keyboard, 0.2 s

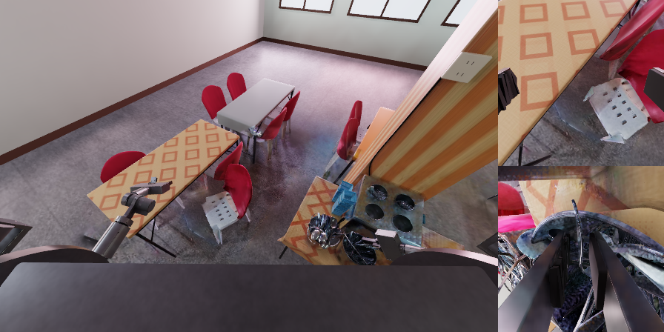R 671 1031 294, -49 75 43, 46 65 -61, 14. L -532 863 584, 0 67 74, 100 -3 2, 96. Base. Camera 1200, 0 77 64, 100 0 0

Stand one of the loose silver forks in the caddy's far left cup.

R> a3 f5 w3 x6
